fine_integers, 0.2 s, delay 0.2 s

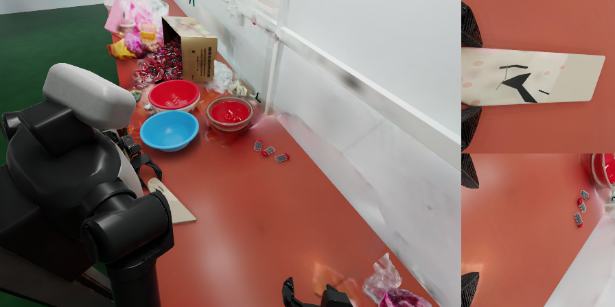R 261 -548 246, 71 41 -58, 50 -87 0, 92. L 240 228 12, -11 -73 -67, -99 14 0, 67. Camera -18 -500 966, 51 44 -73, 65 -76 0
26098,-54792,24625,-25106,-6723,-12985,9240,23965,22823,1206,15836,-18315,6977,6704

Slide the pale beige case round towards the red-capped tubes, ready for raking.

26098,-54792,24625,-25106,-6723,-12985,9240,25382,19919,1970,17277,-17250,7677,5158
